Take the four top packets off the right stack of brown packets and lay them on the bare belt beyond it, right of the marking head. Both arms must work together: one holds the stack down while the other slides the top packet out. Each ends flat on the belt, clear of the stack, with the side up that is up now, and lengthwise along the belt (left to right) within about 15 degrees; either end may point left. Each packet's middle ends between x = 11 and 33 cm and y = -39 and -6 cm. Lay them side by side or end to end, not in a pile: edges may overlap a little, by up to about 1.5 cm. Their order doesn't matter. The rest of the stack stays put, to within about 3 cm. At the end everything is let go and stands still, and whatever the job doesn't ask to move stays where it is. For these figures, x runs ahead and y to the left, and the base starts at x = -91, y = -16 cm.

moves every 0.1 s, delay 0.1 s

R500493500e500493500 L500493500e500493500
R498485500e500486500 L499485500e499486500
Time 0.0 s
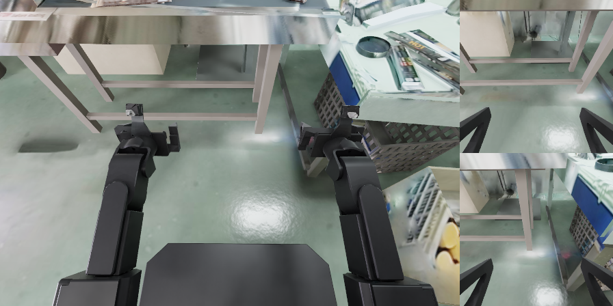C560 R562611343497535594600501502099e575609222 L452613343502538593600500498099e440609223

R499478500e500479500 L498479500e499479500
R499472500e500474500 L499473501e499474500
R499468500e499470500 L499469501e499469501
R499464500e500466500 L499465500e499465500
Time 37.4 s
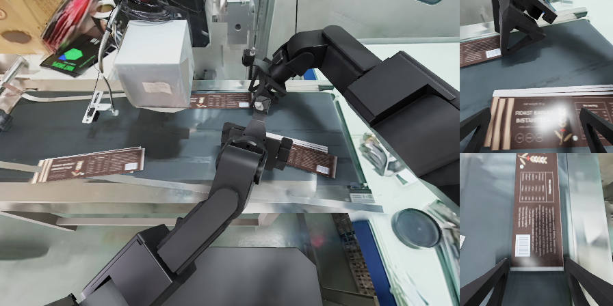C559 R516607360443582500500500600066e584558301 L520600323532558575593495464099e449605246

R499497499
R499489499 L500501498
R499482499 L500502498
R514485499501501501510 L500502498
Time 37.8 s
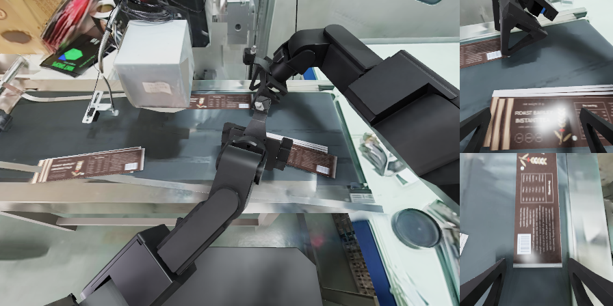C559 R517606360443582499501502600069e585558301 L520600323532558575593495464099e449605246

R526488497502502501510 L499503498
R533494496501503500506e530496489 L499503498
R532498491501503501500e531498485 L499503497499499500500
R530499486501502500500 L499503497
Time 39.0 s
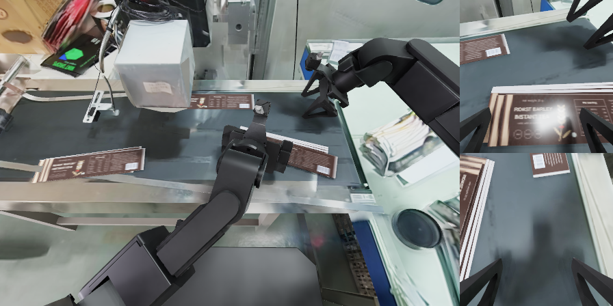C560 R553604344445583509518501598078e616559276 L521603320534558574592495462099e447607245

R516493472502503502500 L499502499
R515493470 L499503499500498500500
R515494468501501501500 L499504499
R511492468501503502500 L500505498e498498502
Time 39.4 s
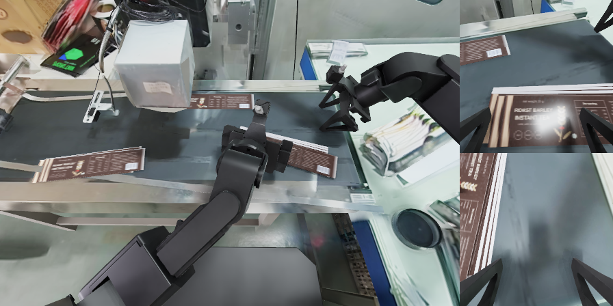C560 R562604334447584512523501597078e625559265 L520603320533557575593494463099e447607245

R509493466 L500503498e498498503
R508494465502501502500 L500501499
R506492465502502502500 L499501500
R505494464501501501500
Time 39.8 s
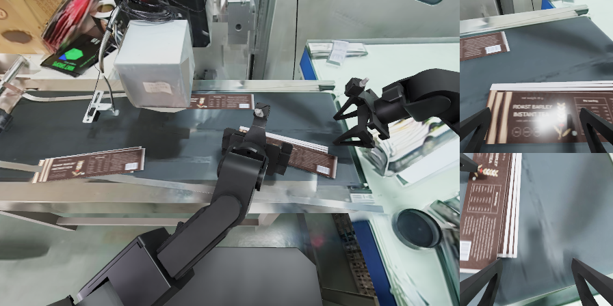C560 R567603322446583515529501596078e632557252 L521604319533558575593494463099e446607245

R502494464502501501500
R498493465502501501500 L499502500
R498495465501500500500 L499502500
R496494477 L499502499
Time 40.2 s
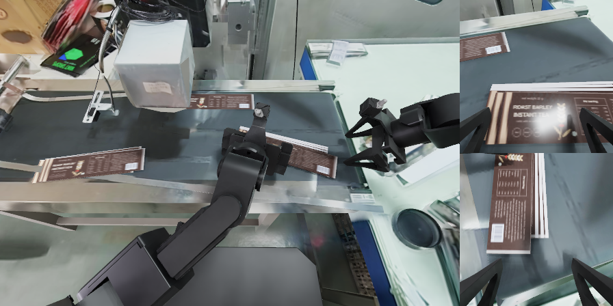C560 R570603309447583518534502594078e638553240 L520604319533558575593495464099e446607245

R494495482502499501500
R493497484
R494498482501499501500 L500500500
R495497486 L500501499
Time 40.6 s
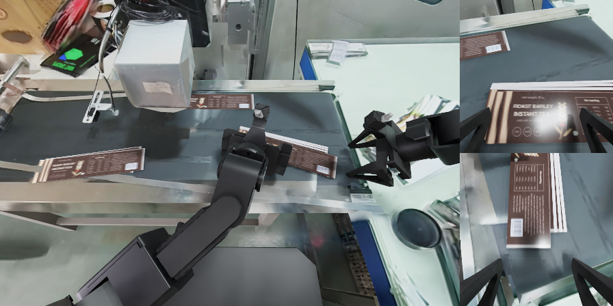C559 R569602306447583518533501594078e641549239 L520603321531558576594495466099e447605245

R496495491
R496498495 L500503499
R496501498 L500505499
R496503499 L500506499
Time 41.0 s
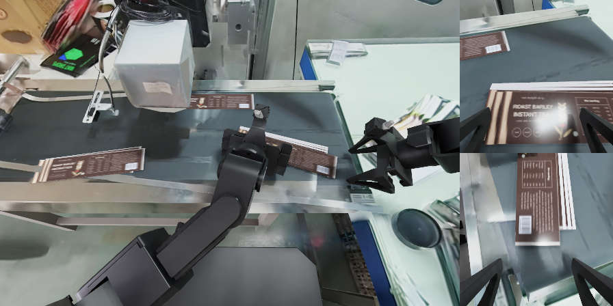C559 R569603303447583518533501594078e642548237 L520603321531557576594495466099e447605245

R496502499 L500505499
R496500499 L500505499
R495500499 L500505499
R495499499 L499505498
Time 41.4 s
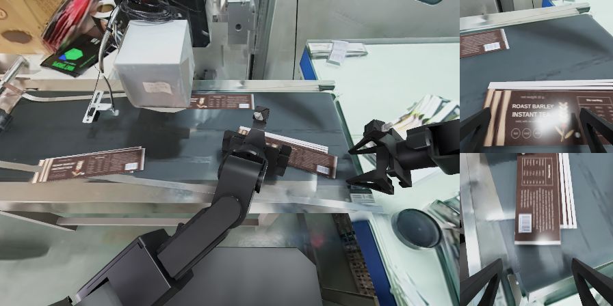C559 R569604303448583518533500594078e642548237 L520605321531557576594495466099e447605245

R495499499 L500503499
R497498500 L500501499
R498498500
R499498500e499504497
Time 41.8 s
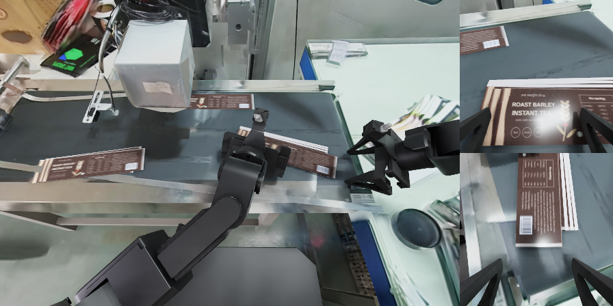C559 R568604303447583519533500594078e642549237 L520606321531558576594495466099e447605244

hold
hold
hold
hold
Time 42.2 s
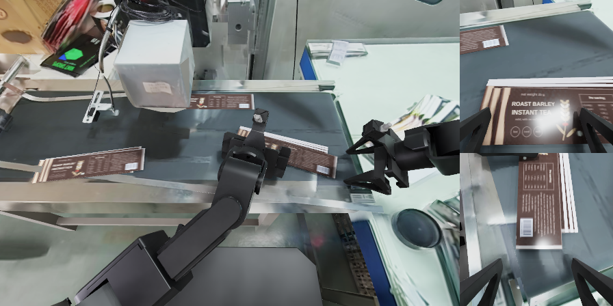C559 R568604303446582519533500594078e641550236 L520606321531558576594495466099e447605244

hold
L500499500500499500460
L500499500500499500460
L501499500500500500460
L501498500500500500460
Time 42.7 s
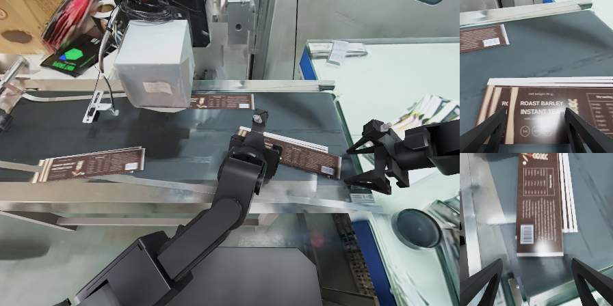C559 R568603303446582519533500594078e641550236 L520606321531558576594494466057e447605244

L500498501500500500463
L500498501500500500479
L500498501
L500498501
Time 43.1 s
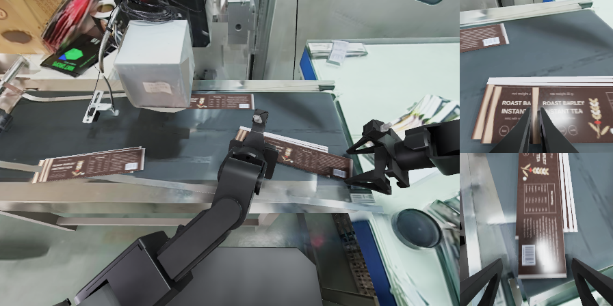C559 R568604303446582519533500594078e641550236 L520606321531558575594494466011e447605244

L500498501
L500498501
L500498501
L500498501
L500498501
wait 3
R501501501 L500495500
R502502501 L500491500
R504504502 L496491502502500503495
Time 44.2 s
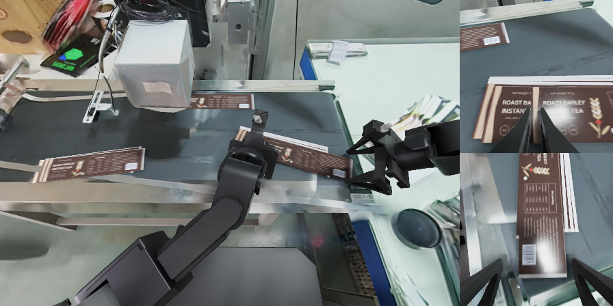C559 R568604303446582519532500595078e641550236 L519607320530559575594495466011e447605244

R506506504500499500500 L492493505504500507495
R506506504 L490494506504501509495
R504504506 L489496506504501508500
R501503504 L490497505504501507500
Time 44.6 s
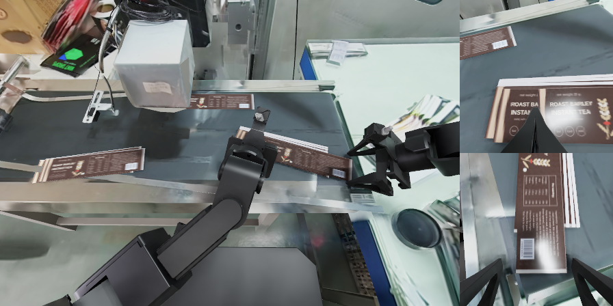C559 R570605303446582517531500595078e641550236 L517605322524559577594504467000e446605246

R500505503 L495501502502501504500
R500507503 L498503501
R500506503 L498505501
R500506502 L498508500
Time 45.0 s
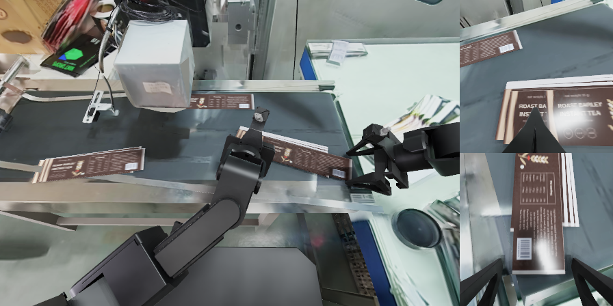C559 R570607304446582518531499595078e641551236 L515605323522557579594509467000e444604247

R500505501499500500495 L498508499
R500504500499500500495 L499505499
R499502501500500500492 L498504498
R500502501500500500492 L498503498
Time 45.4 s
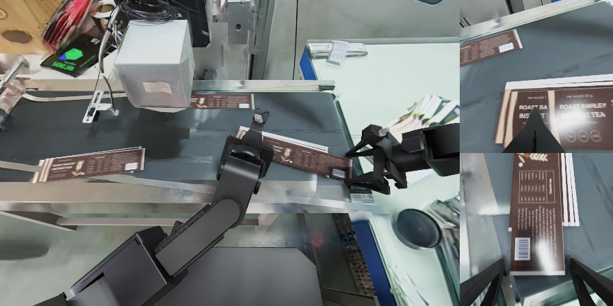C559 R570607304446582518531499595072e641552237 L515606323522557579594509467000e444604247

R499502500499500500492 L499503498
R499502500499501500492 L499503498
R499500501500501500492 L499501499
R499499500500500500492
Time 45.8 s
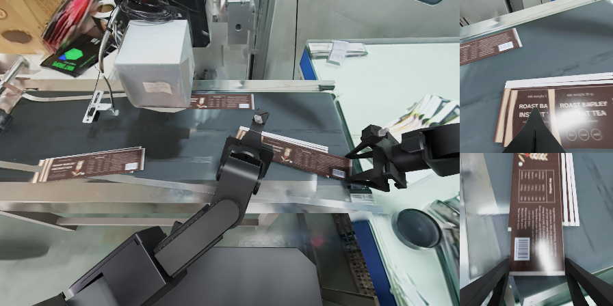C559 R570608304446582518531499595061e641552237 L515607323522558579594510467000e444604247

R499499500500500500492
R500499501500500500495
R500499500500500500495
R500500501500500500506
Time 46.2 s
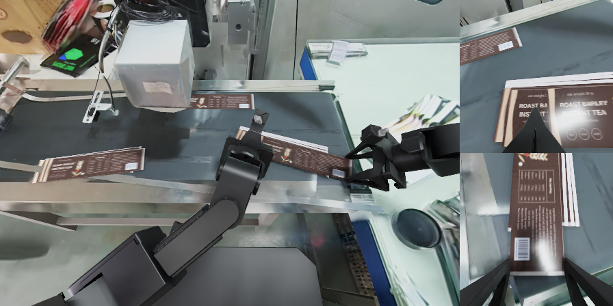C559 R570608304446582518531499595060e640552237 L515607323522558579594510467000e443604247

hold
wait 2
R505495500
R509491500
R512489512
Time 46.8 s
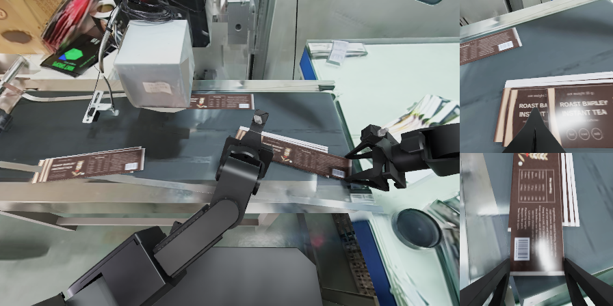C559 R570608304445582518531500595060e640552237 L515607323522558579594510467000e443604247

R514488524
R512487537
R507492537500499500500
R503496535
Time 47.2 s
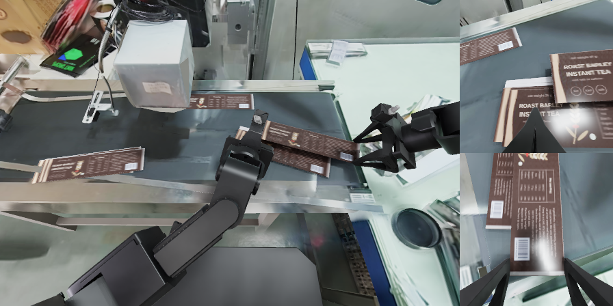C559 R574602314446582518530499595060e640551243 L515607323522558579594510467000e443604247

R504497537499497500500 L500495501
R505498536499494500500 L500491501
R504497539500495500500 L501487503
R505500539499495499500 L501486504
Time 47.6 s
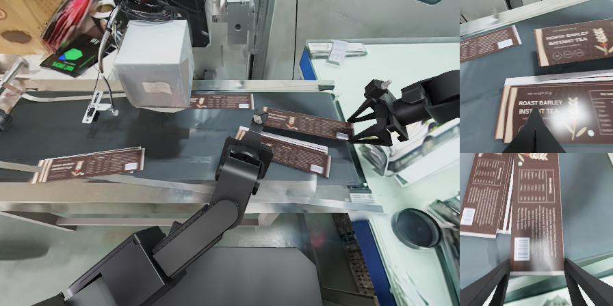C559 R574600328444582514522499598060e634554257 L515607322522560577594509466000e443604247

R505502538499494499500 L502485505
R504502539499496500500 L502484505503500499500
R503503538498496500500 L503483505503500496540
R504504536498496499500 L504483504501499494540
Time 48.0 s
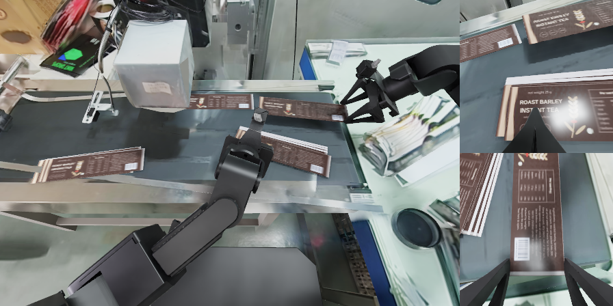C559 R575601342444583507510499599060e625553273 L515606322522561577594509466005e443604247

R501500535499498502500 L504485503500499493540
R500496527500499504500e488470528 L503485504501499494540
R507495519500498500500 L504486504501499493540
R510503513499498497500 L506487502500499492540
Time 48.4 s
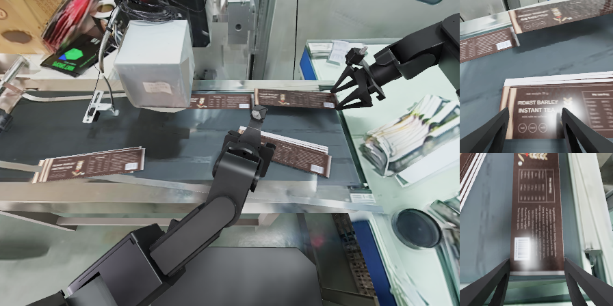C559 R574601354442581503504499600060e616548287 L515604321526561575594504465066e443604247

R502505510499498500500 L505488502501498493525
R498506508499497498500e488474519 L506489501501499494511
R501502507499498497500e490474516 L504492500500499495500
R508505503499499496500 L503493501500499496500
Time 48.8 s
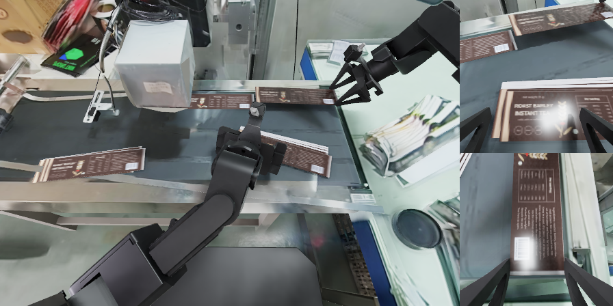C560 R575604355441581502503499600060e612541289 L517604319531559574593498463099e443606247

R507509499 L502493501500499497500
R504510497 L503492501
R503510497 L503492501
R502509496 L503492502501499498500
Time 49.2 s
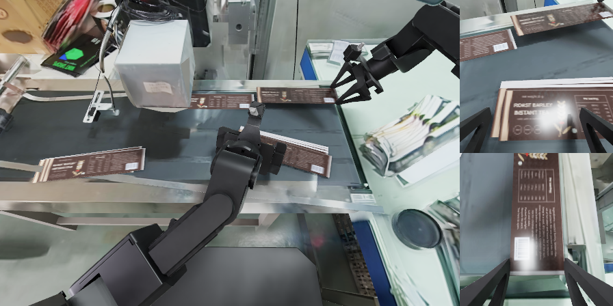C560 R576606357442582503503499600060e610538292 L517604319532560574593496463099e443606246

R502506496e499496501 L501495501
R502505496e500496501 L500497500
R505503496 L500498500
R506498500
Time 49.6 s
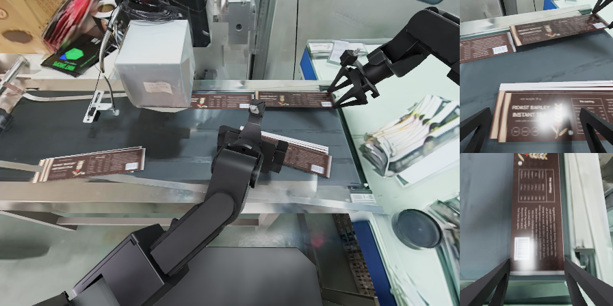C560 R575608356442581501502500600060e610537292 L518603319532559574593495463099e444606246

R505498500
R503499500
hold
hold
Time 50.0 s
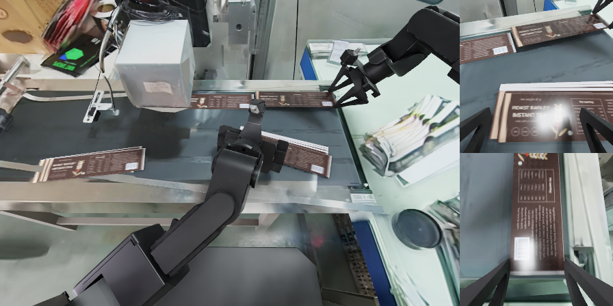C560 R576608356443582501502500600060e610537292 L518603319532559574593495464099e444606246

hold
hold
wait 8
R500499500500500500514
R500499500500500500509 L499500500
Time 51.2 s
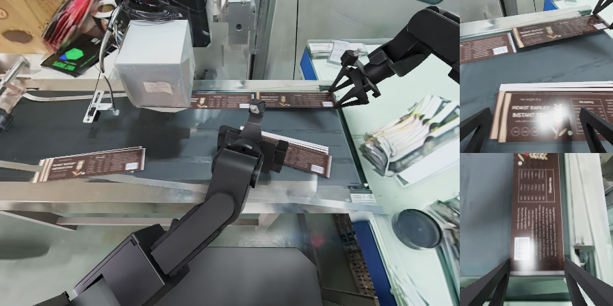C560 R576608356443582501502500600062e610537292 L518602319532559574593495464099e444606246

R500498500500500500505 L498501500
R500496500 L498502501
R500489500 L497503501
R498481501e505485500 L496503501
